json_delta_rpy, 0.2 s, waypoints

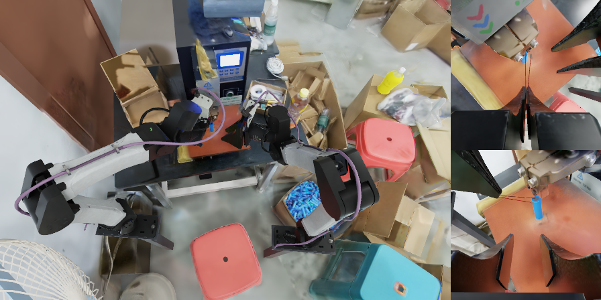R 314 -14 136, 23 96 -17, 94 -26 -20, 38. L 293 66 173, 70 -35 -62, -44 -90 0, 1. Camera -121 -33 861, 45 2 -89, 8 -100 1

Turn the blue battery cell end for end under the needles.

{"right": {"position": {"x": 8.5, "y": 1.0, "z": 6.2}, "rotation": {"roll": 0.8, "pitch": -10.9, "yaw": -9.5}}, "left": {"position": {"x": 0.2, "y": 0.0, "z": 0.9}, "rotation": {"roll": 0.1, "pitch": -0.1, "yaw": -0.3}, "grip": 0.00}}
